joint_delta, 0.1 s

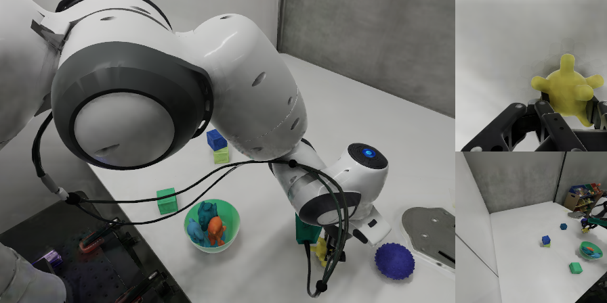R joints -28 57 1 -94 -2 150 27, 583 -305 39, 0 0 -100, 79 61 0, 39. Camera 174 -404 728, 48 55 -68, 73 -68 -4

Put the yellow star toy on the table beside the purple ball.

R500500500500500500500469
